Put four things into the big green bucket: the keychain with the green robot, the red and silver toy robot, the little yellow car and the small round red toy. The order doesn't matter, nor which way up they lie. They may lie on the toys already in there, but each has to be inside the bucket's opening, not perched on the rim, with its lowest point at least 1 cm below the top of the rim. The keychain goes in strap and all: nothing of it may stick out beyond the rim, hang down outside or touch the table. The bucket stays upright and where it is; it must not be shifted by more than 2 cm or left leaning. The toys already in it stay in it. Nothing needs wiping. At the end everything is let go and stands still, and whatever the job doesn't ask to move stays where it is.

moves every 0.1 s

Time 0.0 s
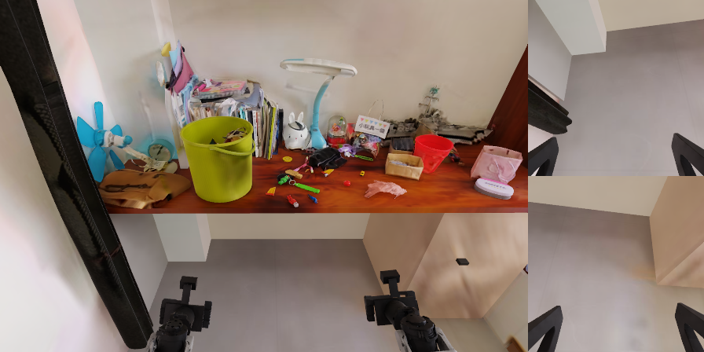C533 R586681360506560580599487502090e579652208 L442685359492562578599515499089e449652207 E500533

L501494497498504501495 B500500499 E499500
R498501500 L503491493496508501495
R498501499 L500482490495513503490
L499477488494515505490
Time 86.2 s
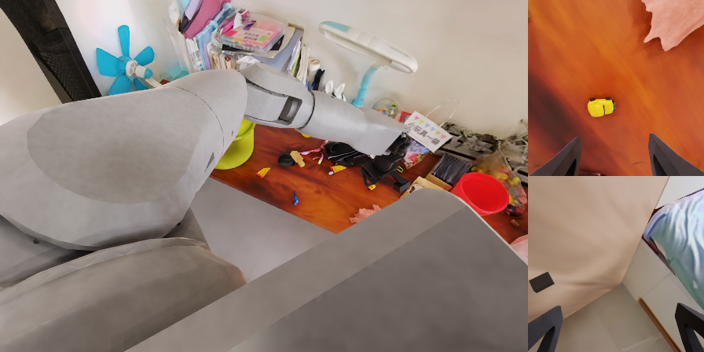C559 R660744229574560531547487413090e537649180 L593703363502600494413499451053e494602356 E563559

L509502500
L508501499
L508501498
L508502498501500500500
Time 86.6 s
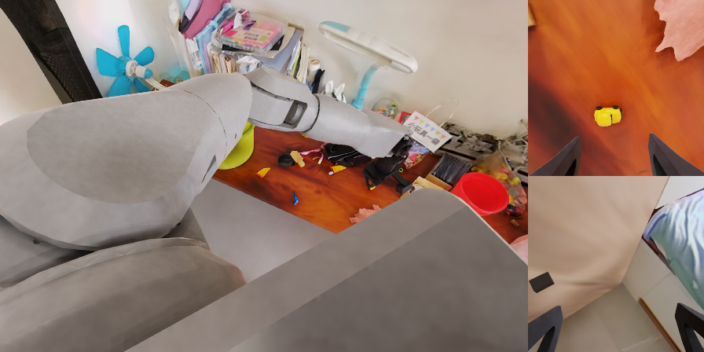C559 R660744229574560531547487413090e537649180 L596704362502600494413499450053e497603354 E563559

L508502498
L506499499
L504497500
L502496502
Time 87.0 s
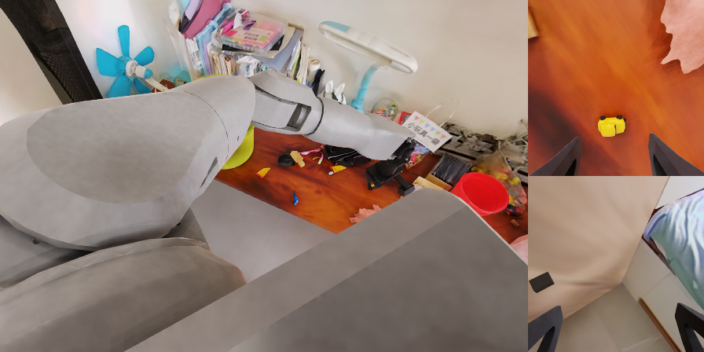C559 R660744229574560531547487413090e537649180 L597705361502600495413499451053e499604353 E563559

L502497502
L501497502
L500498501
hold
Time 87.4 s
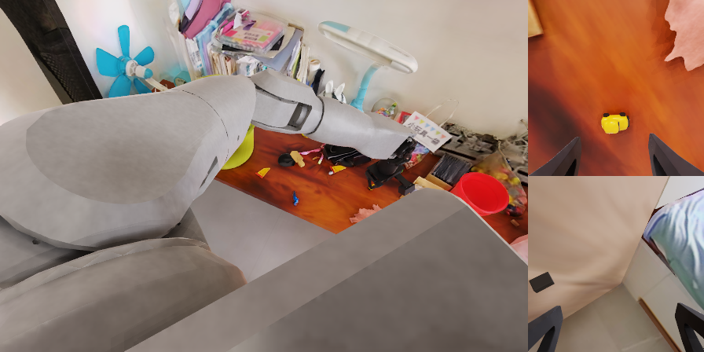C559 R660744229574560531547487413090e537649180 L598705362502600495413499451053e499604353 E563559

hold
L500503499
L500508499
L499511499
L499511496
L499507496
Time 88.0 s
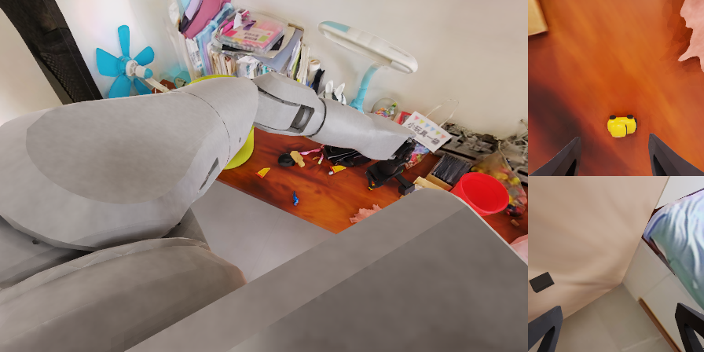C559 R660744229574560531547487413090e537649180 L599707363503600496413501450053e500605352 E563559

L498507498
L497509499
L497509500
L498509499
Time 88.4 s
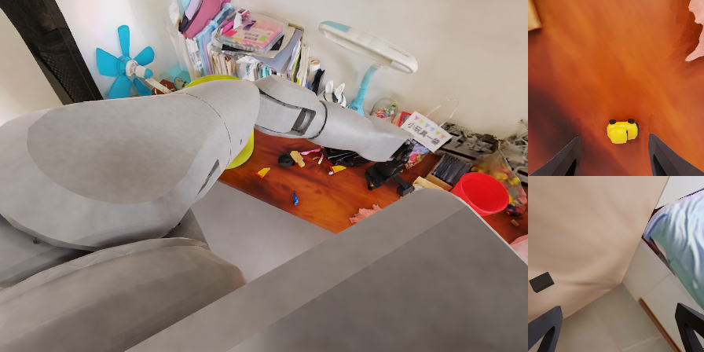C559 R660744229574560531547487413090e537649180 L599709363503600496413501450053e501606351 E563559

L498509498
L498507499
L498504498
L498502498
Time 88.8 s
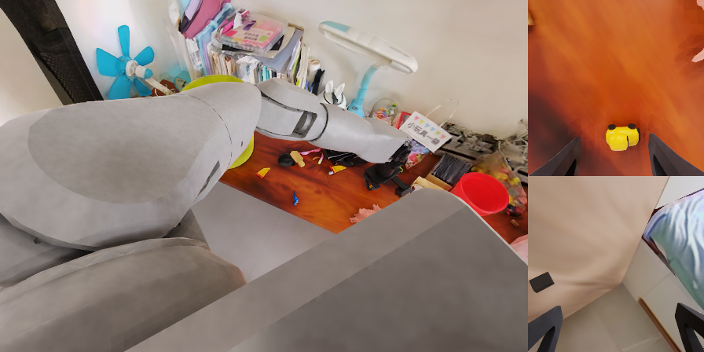C559 R660744229574560531547487413090e537649180 L598711363503600496413500450053e502606350 E563559

L499501498
L499501498
L499501498
hold
hold
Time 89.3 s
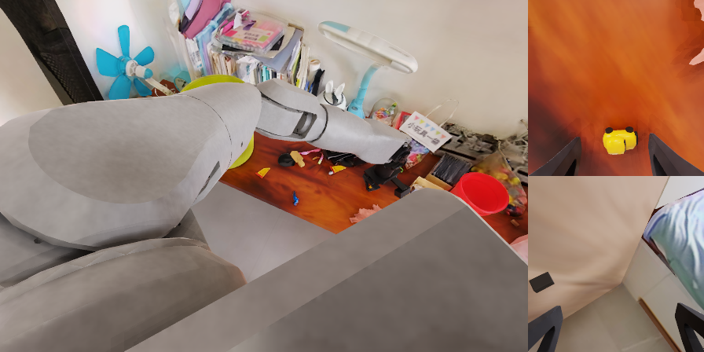C559 R660744229574560531547487413090e537649180 L598712363503600496413500450053e502607350 E563559

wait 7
L500500500
L500502500
L500502500500500500495
L500501499500500500495
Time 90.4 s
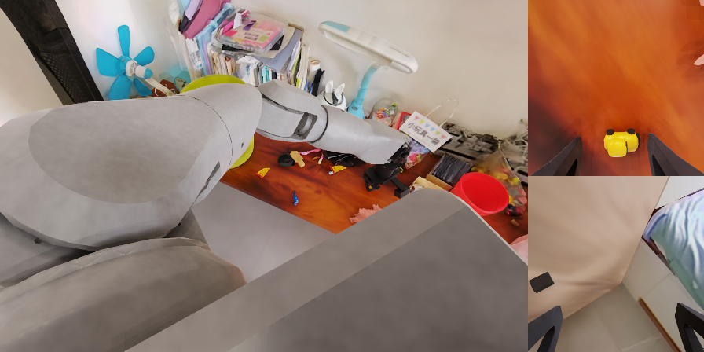C559 R660744229574560531547487413090e537649180 L598713363503600496413500450049e502607349 E563559

L500500499500500500490
L499499500500500500490
L499499500500500500490
L500499500500500500490
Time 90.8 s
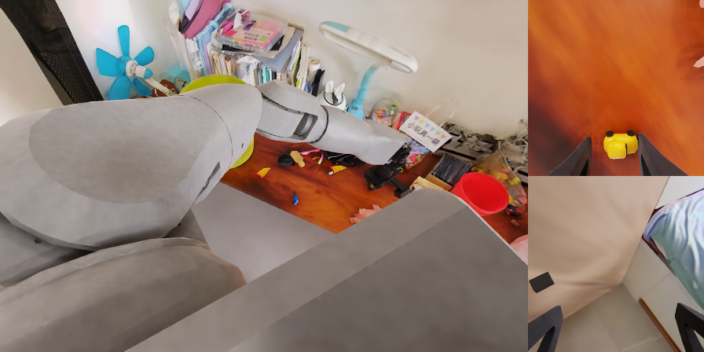C559 R660744229574560531547487413090e537649180 L598713363503600496413500450034e502607349 E563559

L499499500500500500490
L499499501500500500490
L499499500500500500490
L500499500500500500490
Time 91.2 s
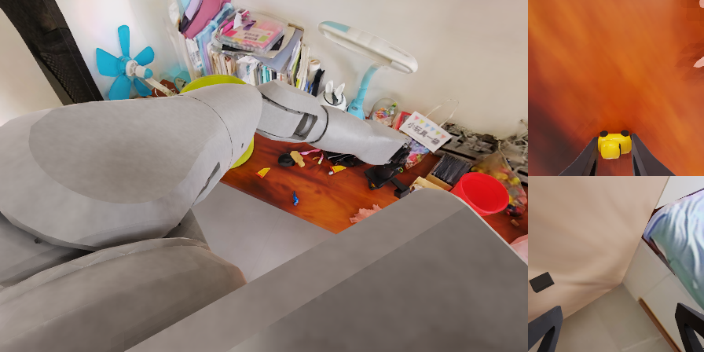C559 R660744229574560531547487413090e537649180 L598713363503600496413500450025e502607349 E563559

L500499500500500500495
L500499500500500500495
L498493505500500500495
L496487510500500500505
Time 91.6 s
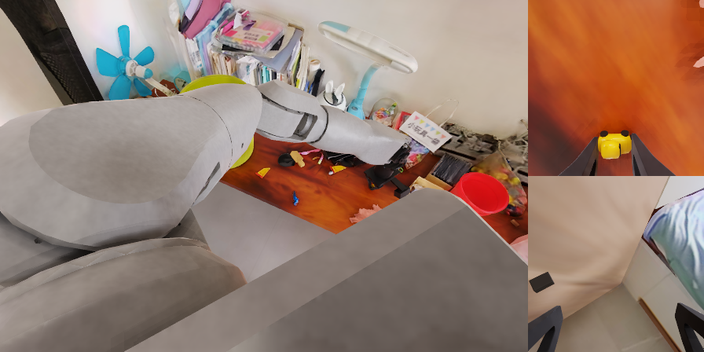C559 R660744229574560531547487413090e537649180 L598713363503600496413500451025e502607350 E563559

L497479509
L497473509
L501473500
L507473493
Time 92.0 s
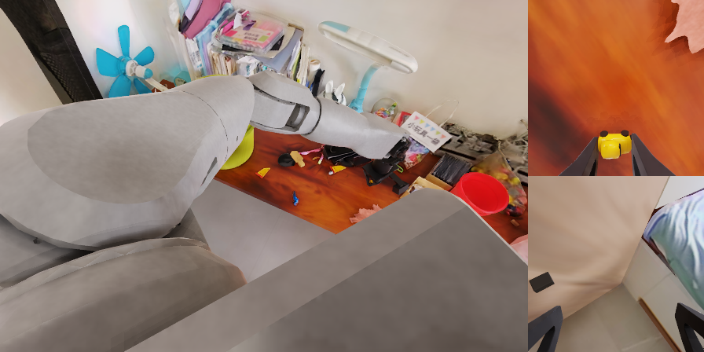C559 R660744229574560531547487413090e537649180 L595706364502600496413499451025e498604353 E563559

L507482494
L504491497
L502496500
L501497501
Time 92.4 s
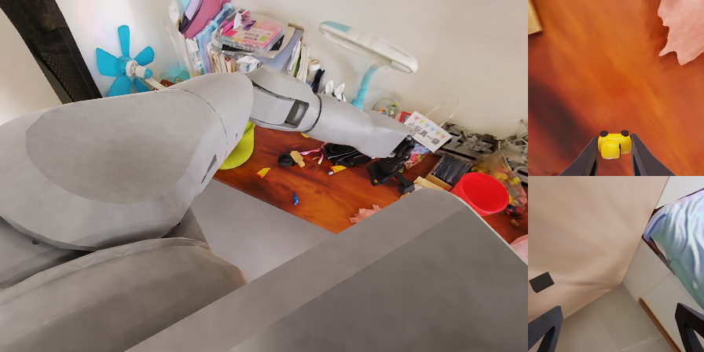C559 R660744229574560531547487413090e537649180 L597703362502600495413500451025e497603354 E563559

L500498501
L501497501
L501498500
L501498500
L501498500
L501498500
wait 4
L489491504
L477483509
L464474515499501500500
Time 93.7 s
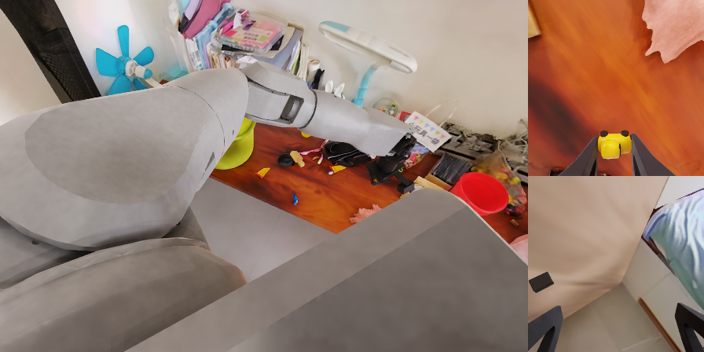C559 R660744229574560531547487413090e537649180 L594699361503600495412500453025e493600357 E563559

L470481517
L464479521500500500500
L460475519499501499500
L470479508
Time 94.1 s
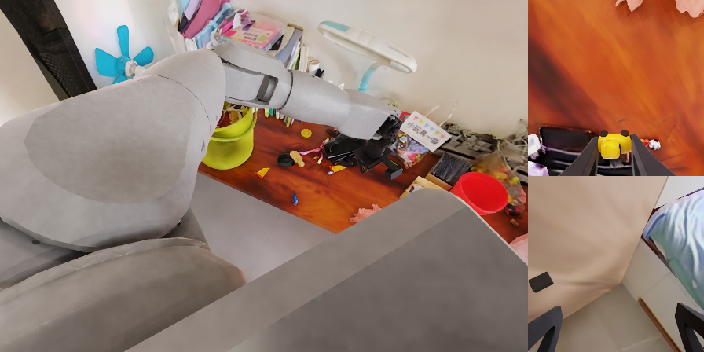C559 R660744229574560531547487413090e537649180 L583689368504600494412501453025e480593364 E563559

L463478516
L455474520499501501500
L451468516498502500500
L465478518
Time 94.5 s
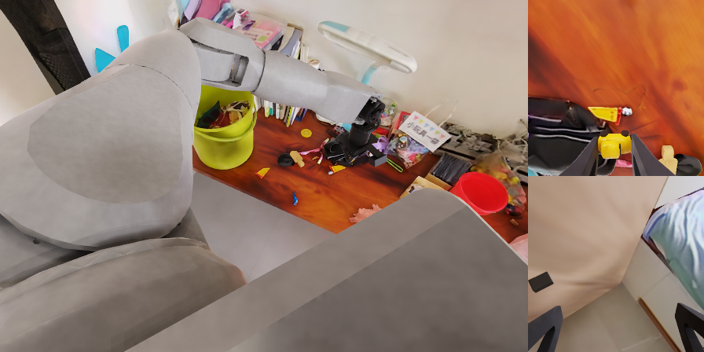C559 R660744229574560531547487413090e537649180 L568679373505600492411500454025e465585369 E563559

L464478520500500500500
L459474515
L452468513498503500500
L447466523499501500500
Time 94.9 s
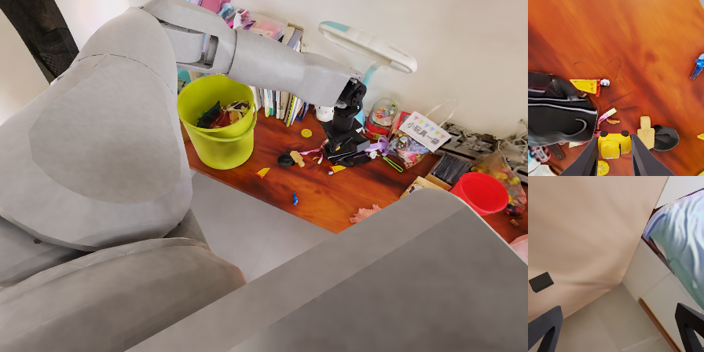C559 R660744229574560531547487413090e537649180 L555669378505599490410500457025e451575371 E563559

L447465526499500500500
L447465523499501500500
L448466520
L448466519499501500500
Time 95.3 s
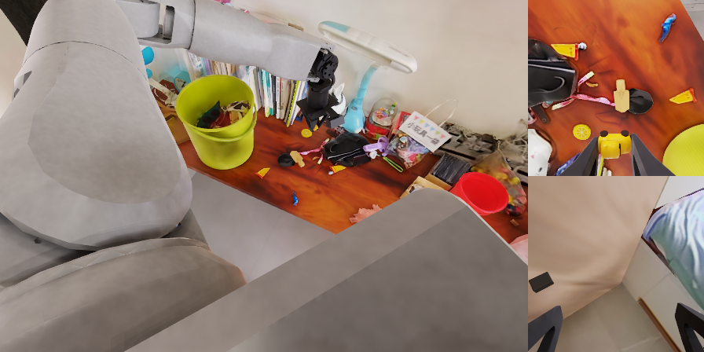C559 R660744229574560531547487413090e537649180 L536656387506599488409500458025e435562370 E563559

L454472517
L459477517499501500500
L464481514
L477488507
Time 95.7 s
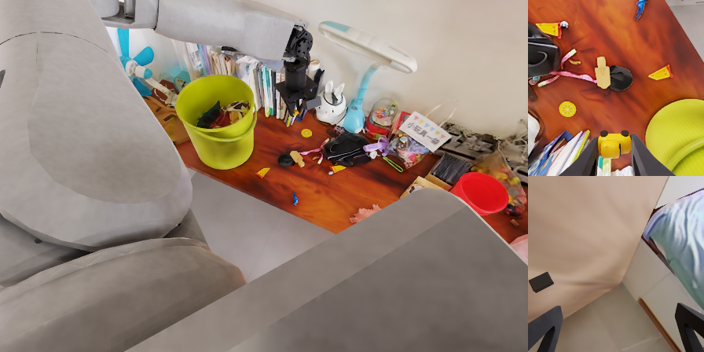C559 R660744229574560531547487413090e537649180 L521647393506599488409500458025e423552367 E563559

L475490507499501500500
L470490509
L464488511498501500500
L472490512
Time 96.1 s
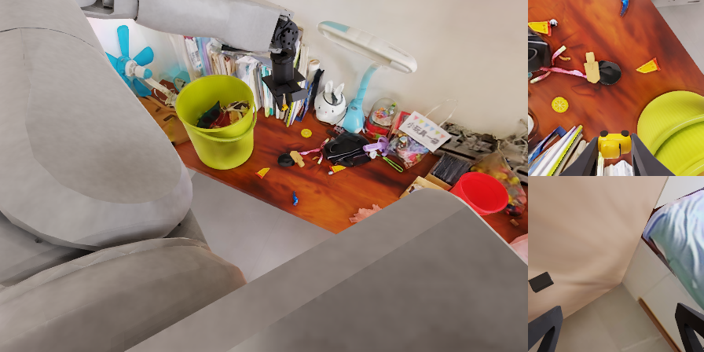C559 R660744229574560531547487413090e537649180 L512643396507599485408500461025e417546365 E563559

L472493512
L469494511499501500500
L463493511
L471494510
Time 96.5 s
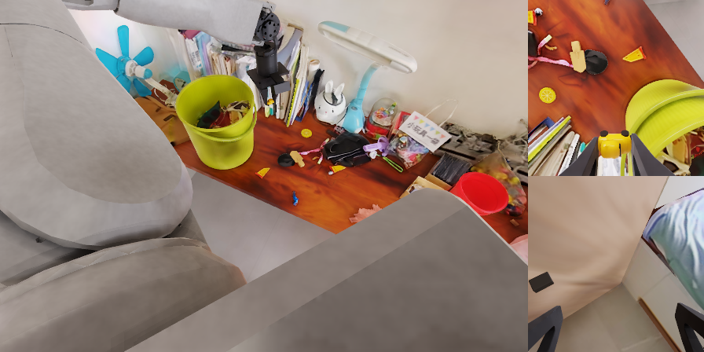C559 R660744229574560531547487413090e537649180 L502641399506598484408499462025e412541362 E563559

L472495512500500500500
L469497512
L463498513499501499500e484490489
L471499509e488494492
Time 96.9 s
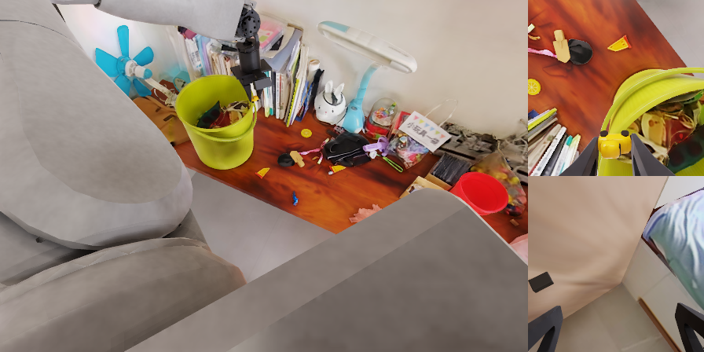C559 R660744229574560531547487413090e538649180 L489643403505598481407498463025e408537358 E563559

L473496513
L476492516500501498500
L466496515
L473498510
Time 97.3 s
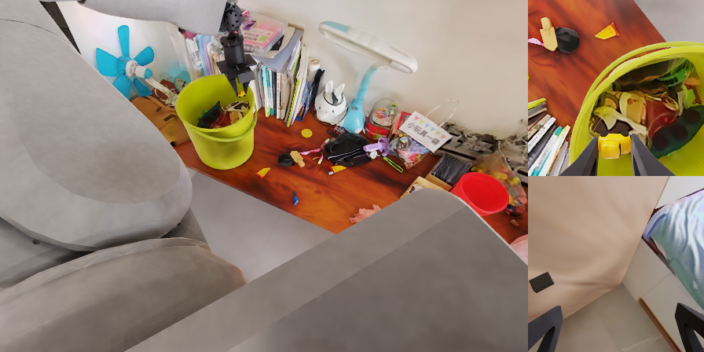C559 R660744229574560531547487413090e537649180 L480641408507598481407500464025e404535356 E563559

L472498511
L469500512499501499500
L464500514
L472501509
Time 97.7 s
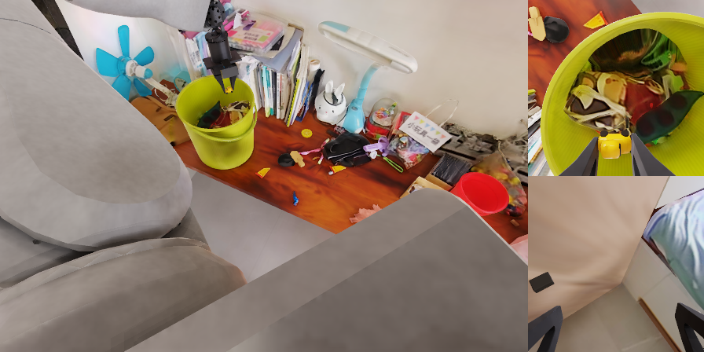C559 R660744229574560531547487413090e537649180 L470641412508598480407500464025e402533354 E563559

L474507509500500501500
L474516510
L471521510498501500500
L478531505
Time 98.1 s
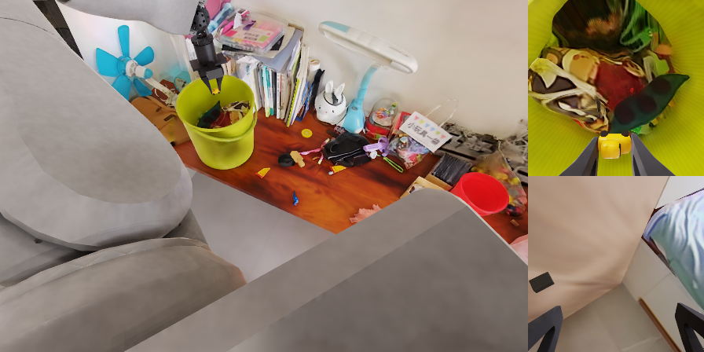C559 R660744229574560531547487413090e538649180 L459647417508598480407500464025e402534354 E563559

L490534503
L498538500
L501525497
L500524497
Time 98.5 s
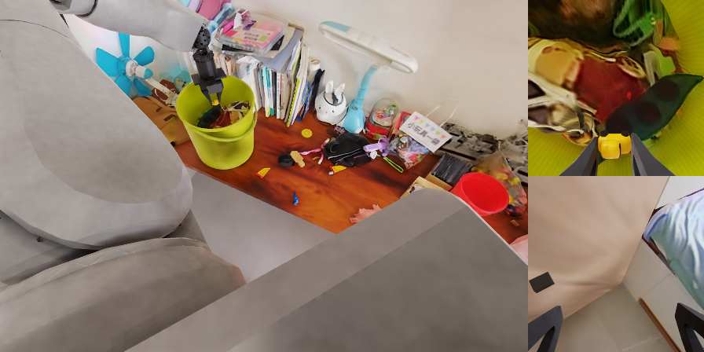C559 R660744229574560531547487413090e538649180 L458660417508597479406500465025e406539358 E563559

L500524498
L497524501
L497522498
L500517498
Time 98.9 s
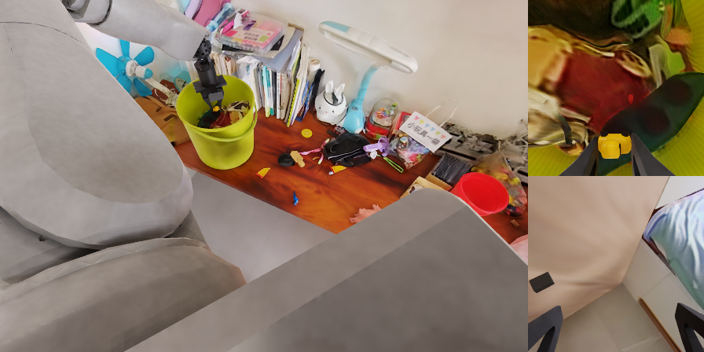C559 R660744229574560531547487413090e538649180 L457668418508598479406500465025e409543360 E563559

L501513498
L499510499
L497509499e507499504
L497508499e506498504
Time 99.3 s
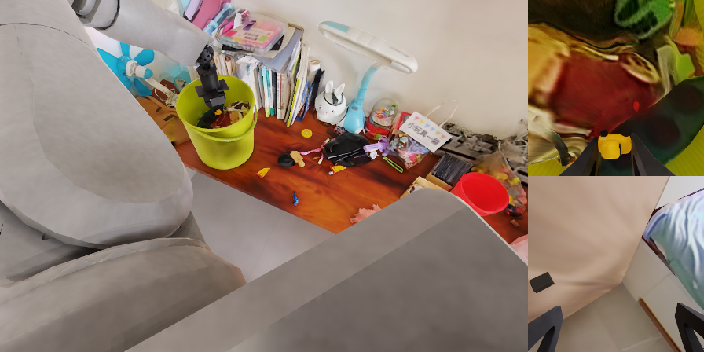C559 R660744229574560531547487413090e538649180 L458672418508598479406500465025e411545361 E563559

L495510497
L494512496
L494510495
L499504498500500500519
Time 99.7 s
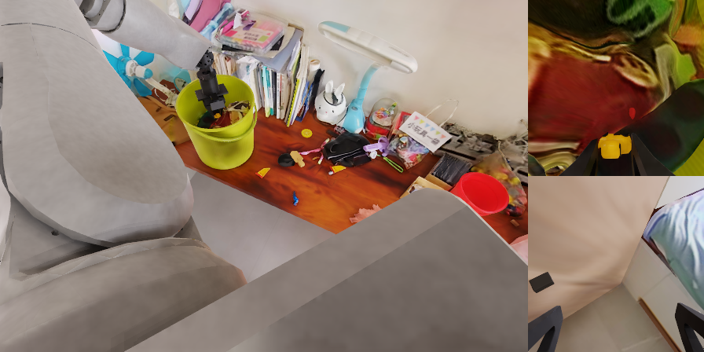C559 R660744229574560531547487413090e538649180 L457675417507597479406499465027e413546362 E563559

L501500500500500499519
L499499500500501500514
hold
hold
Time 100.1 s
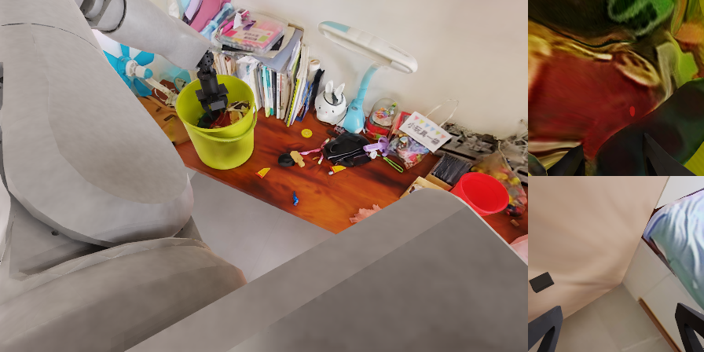C559 R660744229574560531547487413090e538649180 L457675417507598479406499465043e413545362 E563559

hold
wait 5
L499484502
L498468504
L497450508
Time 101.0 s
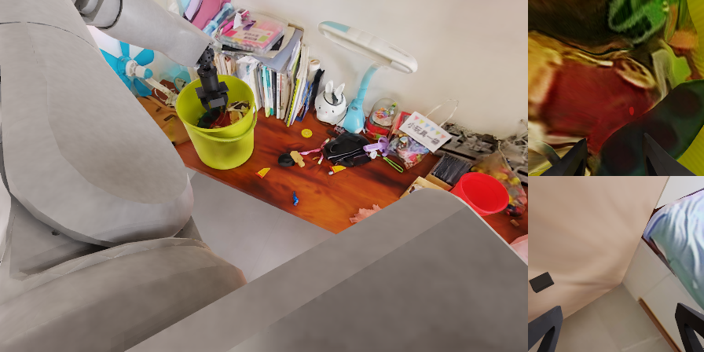C559 R660744229574560531547487413090e538649180 L457670416506597477406498467043e411543361 E563559

L492438512
L493433515
L494433513
L493442510
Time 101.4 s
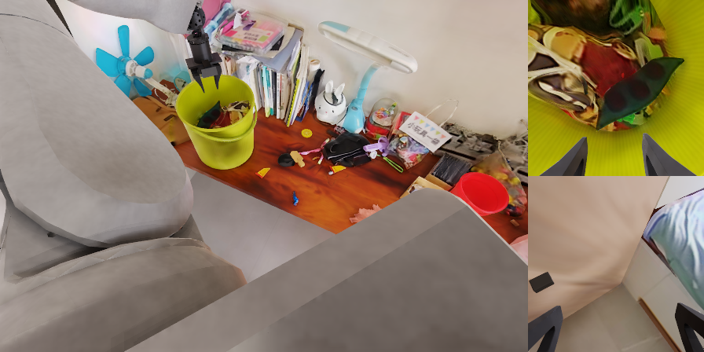C559 R660744229574560531547487413090e538649180 L455646422506598479406498466043e405532356 E563559

L495449507
L496470505
L498489501
hold
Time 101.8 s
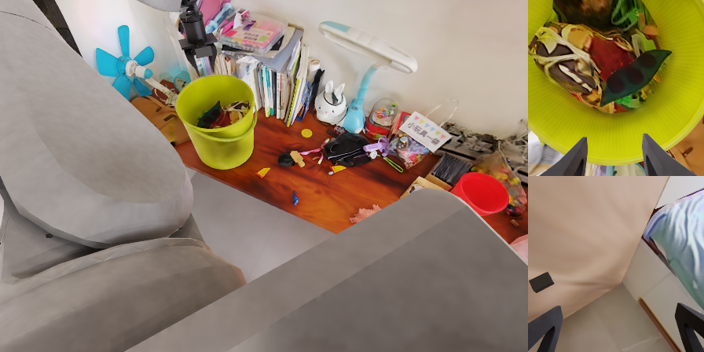C559 R660744229574560531547487413090e538649180 L454635424507598480406499465043e402528353 E563559

L501501498
hold
hold
hold
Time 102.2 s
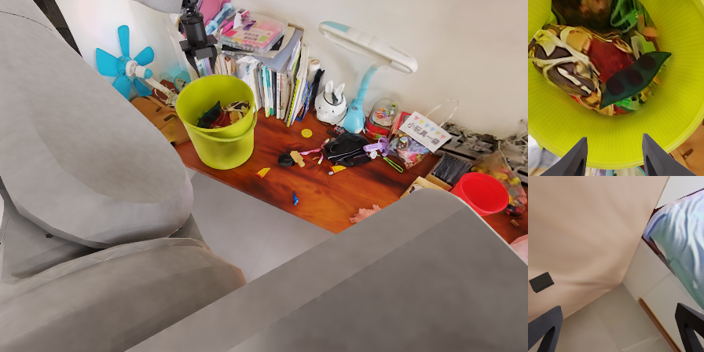C559 R660744229574560531547487413090e538649180 L454635423507598479406499465043e402528353 E563559

L500498500
L500498500
hold
hold
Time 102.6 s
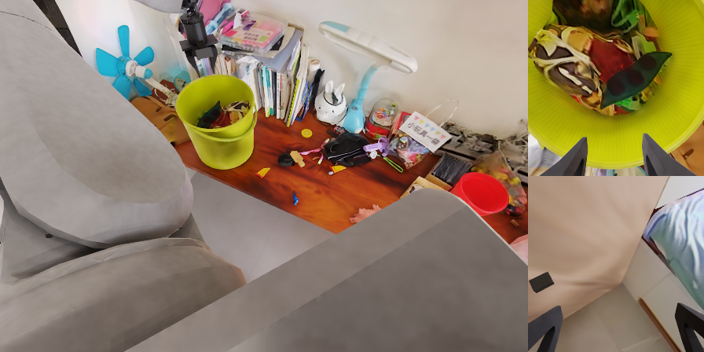C559 R660744229574560531547487413090e538649180 L454635423507598479406499465043e402528353 E563559

hold
hold
hold
hold
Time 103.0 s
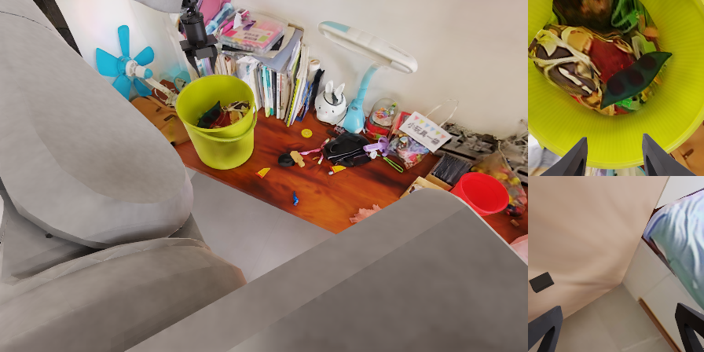C559 R660744229574560531547487413090e538649180 L454635423507598479406499465043e402528353 E563559

hold
hold
hold
hold
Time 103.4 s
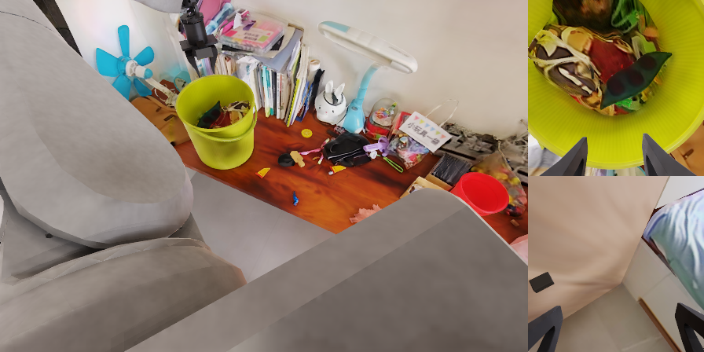C559 R660744229574560531547487413090e538649180 L454635423507598479406499465043e402528353 E563559

done
